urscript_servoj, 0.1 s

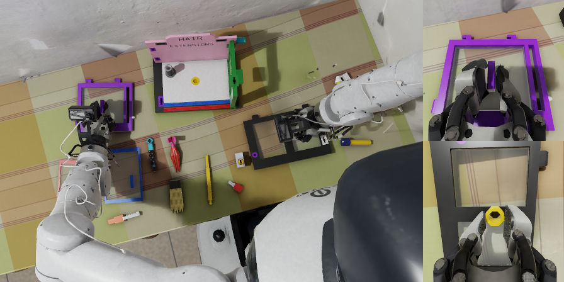R joints 22 -81 -78 -105 -1 -5 -15, 278 -69 31, -7 53 -84, 99 -3 -11, 26. L joints 21 -34 42 -66 -9 -5 41, 483 445 34, 87 -21 -44, -23 -97 -1, 11. Camera 209 171 1185, 8 -1 -100, -25 -97 -1
servoj([0.3838, -1.4187, -1.3529, -1.8369, -0.0137, -0.0877, -0.2583]) # right
rq_move(200) # right
servoj([0.3602, -0.5945, 0.7306, -1.1450, -0.1628, -0.0797, 0.7167]) # left
rq_move(232) # left

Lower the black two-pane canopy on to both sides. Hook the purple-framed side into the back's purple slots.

servoj([0.4223, -1.4139, -1.3504, -1.8725, -0.0073, -0.0904, -0.2505]) # right
rq_move(255) # right
servoj([0.3164, -0.5557, 0.7383, -1.2037, -0.1444, -0.0633, 0.6930]) # left
rq_move(255) # left
